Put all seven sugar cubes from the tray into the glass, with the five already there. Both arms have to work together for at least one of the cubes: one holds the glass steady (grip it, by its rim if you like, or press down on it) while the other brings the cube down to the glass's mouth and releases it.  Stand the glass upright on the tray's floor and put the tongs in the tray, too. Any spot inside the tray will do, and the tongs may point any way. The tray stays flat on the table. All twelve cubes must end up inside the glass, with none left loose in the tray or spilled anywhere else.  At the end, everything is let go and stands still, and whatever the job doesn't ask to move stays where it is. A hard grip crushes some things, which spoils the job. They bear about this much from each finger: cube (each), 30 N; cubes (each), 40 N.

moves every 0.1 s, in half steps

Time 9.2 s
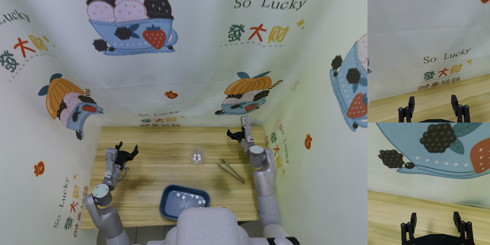C562 R563776391484558580598502519070e589767268 L428748359522528593597501477070e434773235

R466498486493492485465
R432498473488484469465
R403486459485476458478 L523508500497508503460
R402488451482472448495 L546516497495516507460
R412498429478462438500e622346643 L567526495493524508470
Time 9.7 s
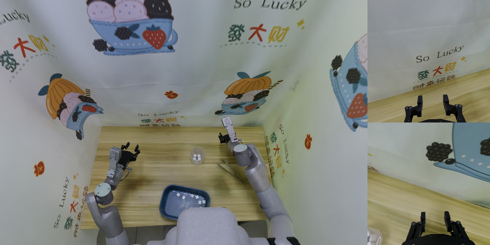C562 R545775384485568572593485533036e597758279 L434750358529530591595503469035e432772235

R412506406474452429500e599322652 L580530495492528509488
R432512393473438432500e592302637 L587534494492530512500
R450514389474426439500e581290617 L589536493490532513500
R476504399480426452500e560300585 L592534493489532512500
R483490421487436467500e529336556 L589532496492532512500
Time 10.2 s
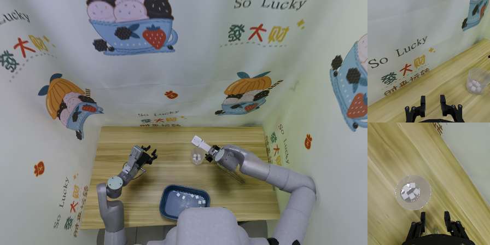C562 R525780359480587546553470579036e611723302 L457758356549541577582508444028e424769238

R474484429490442478500 L590532494492532512500
R461490419486442483500 L589532496490532513500
R462500410485440484500 L589532496490532513500
R462502410485440484500e461392531 L589532496492532512500
R467502414485440481500e444388532 L590532494490532510500
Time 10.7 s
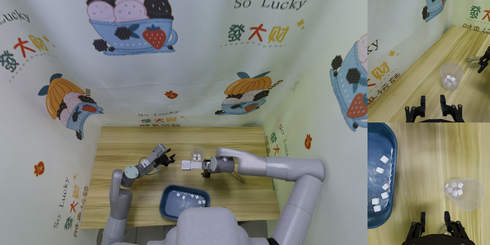C562 R516781335476595518500481598036e606699309 L481766354564552557561510422028e418765250

R469498420488440482500 L589530496492532512500
R468500418486440483500 L586530495492532512500
R468504415485440481500 L587530497492532512500
R473504432487452484500 L580526497493528511500
R477504446491462489500 L574522497495526509500
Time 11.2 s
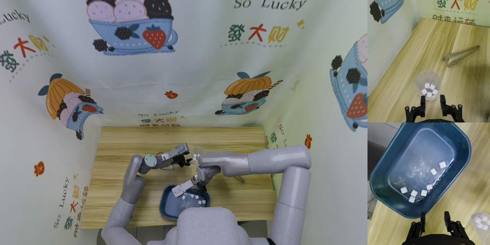C562 R508782314486599494451498587036e589683315 L502775352570563533537508407028e419762266

R487504474496480495500 L558516499495520507500
R495502494500494497500 L544512501497514505500e504480543
L521506501500508503500e494484525
L503502503
hold
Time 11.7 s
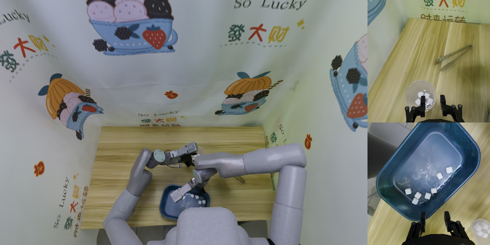C562 R507783311488599493446500584036e585682316 L509777352571565526528507404028e421759274

hold
hold
hold
R479524493498484501486 L517522502500508500500
R457550488498468501486 L534542504500516500500
R440572476497456500491 L532548502498514501500
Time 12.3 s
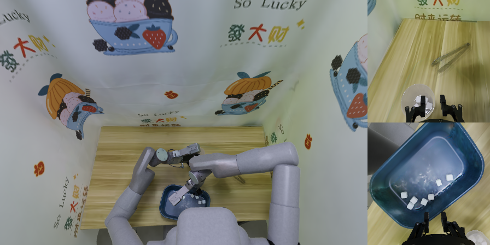C562 R501789311489599491434499575023e578684317 L513782353573565521522507403028e423759276

R429582472497450500500 L524542504498510501500
R442570475497460500500 L512538503
R457554478497472500500e450558504 L505536503e497498500
R477530488497486500500e485548504 L503536500e495498497
R489512486 L499536498
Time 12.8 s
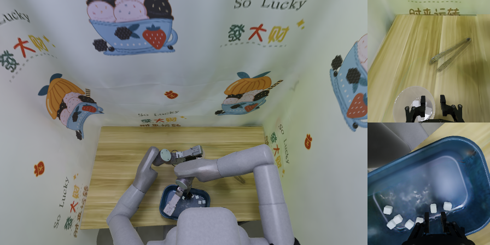C562 R491802307492599488417500555022e563694319 L516791353573565519518507402028e424759277

R495502494 L499520498500500500471
R497500497 L499510498500500500471
L500502500500500500484
hold
hold
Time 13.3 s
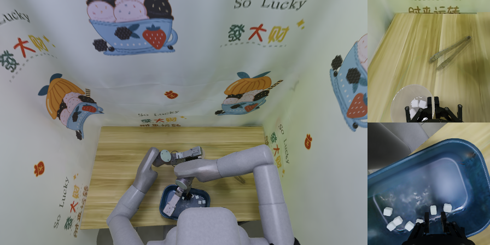C562 R490802307492599487417500555022e563695319 L516792353573565518518507402005e424759276

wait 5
L490484498
L482464497
L451466493
Re512518503 L424476492
Re514522502 L398494487502502499496
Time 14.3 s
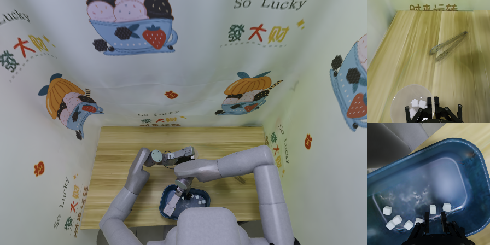C562 R490802307492599487416500555022e564696319 L504789351573566517517506402005e416756272

R499502496 L392496484
L388498482501502502496e428454458
L390498478e429448457
Re511520501 L393500463501502502496
Re514524502 L400500449502502499496
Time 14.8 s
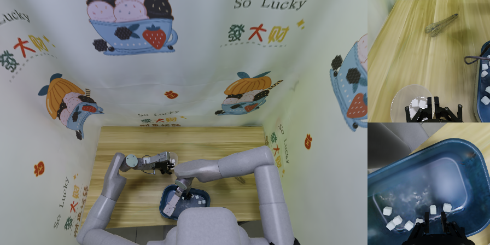C562 R490802307492599487416500555022e565699319 L476789344574565516515506401005e400745259

L412500432501504502496
L423500420e441424427
R501522502 L440500409e444404427
R501544502 L447506402500504503496
R503548497e503552497 L460506396498506501496
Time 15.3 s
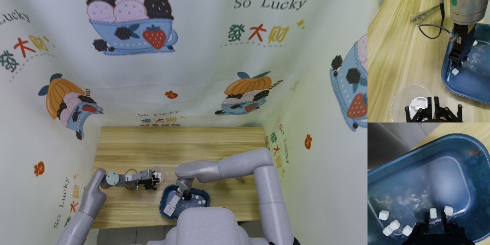C562 R491807307492599487417500555022e565703319 L459789324574565516514508401005e388724243

R501540494e506550498 L466508394
R499530493 L476508406497506503496
R500524497 L482512417494508505496
R500512500 L494506454496504501496
R500504497 L502500483
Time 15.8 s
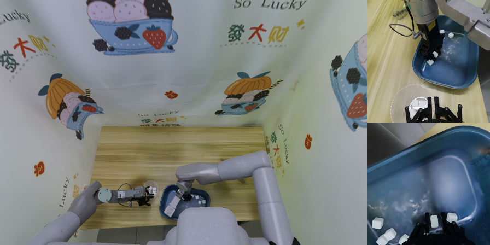C562 R490812307491599487417500555021e566709319 L454791307574566513511507401005e386692246

R500504497 L507494499
R500504497 L506494501
R500504497 L507494502
R500504497 L507492502
R500504497 L506494501
R500504497 L503496500
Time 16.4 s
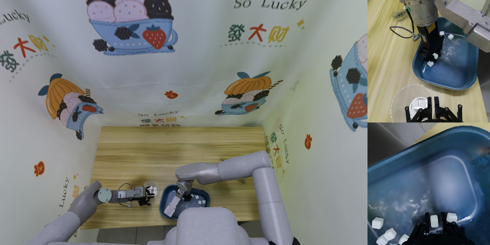C562 R490812307491599487417500555021e566709319 L455791307575565513511507401005e386691246

R500504497
R500504497
R500504497
R500502497
R500500497
R500500497500498500487
R500500497500498500487
R502500499500498500492
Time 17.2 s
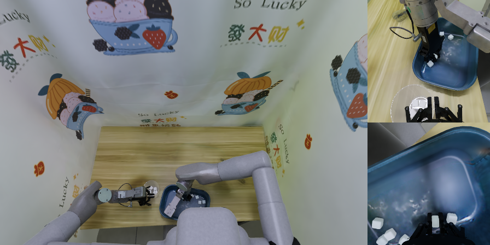C562 R490812307491599487417500555012e566709319 L455790307575565513511507401005e386691246

hold
hold
hold
R499458498500500500506
R497416500
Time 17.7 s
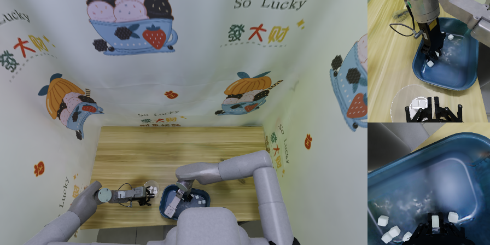C562 R491807306492599486416501555012e567709319 L455790307575565513511507401005e386691246

R483418511496522508500e537488501
R477442516492544512500e552524497
R477468506483558517500
R474478503479562519500
R478486505479564519500
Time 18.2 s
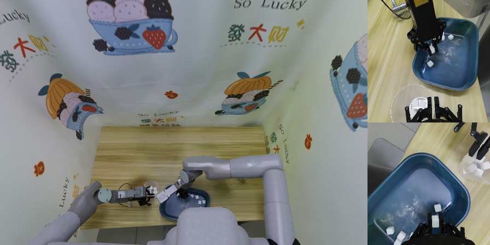C562 R484795309472595484448500586012e579715317 L455790307575565513511507401005e386691246

R478486505479566519500
R479484506478562518500
R477482513480556516500
R457460539488532510500
R436438561494508505500
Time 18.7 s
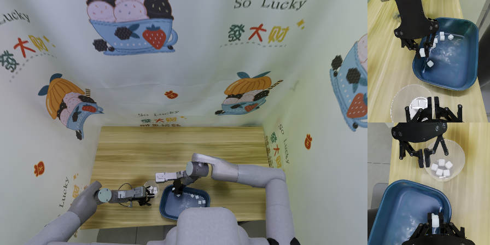C562 R479790314455588486488510599012e585732310 L455790307575565513511507401005e386691246

R400442542e404444536
R374460503e382464523
R400492478
R433510480
R470514491
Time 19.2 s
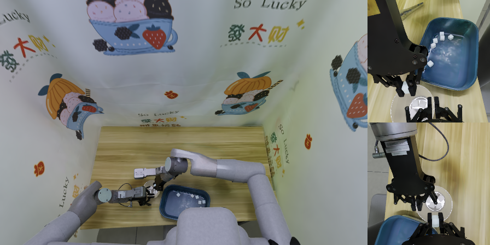C562 R456783317454588487489508599012e564726315 L455790307575565513511507401005e386691246

R489506496e488492502
Re498488504
R499498506
R499498506
R498498504
